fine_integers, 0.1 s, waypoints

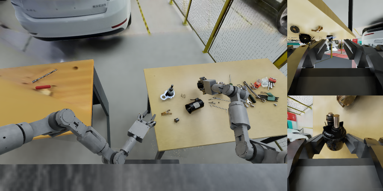R 760 -439 60, 68 -2 -73, -71 -27 -65, 50. L 507 -47 75, 83 -45 -34, 47 88 0, 45. Base. Camera 108 -1 869, 57 0 -82, 0 -100 0
75983,-43858,6025,-20497,15734,-8236,5028,50707,-4744,7517,4734,18677,-3297,4524,0,0,0

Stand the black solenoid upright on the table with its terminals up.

76584,-43659,5825,-21607,14622,-9312,980,50704,-4754,7513,4730,18695,-3336,4640,-2,2,10
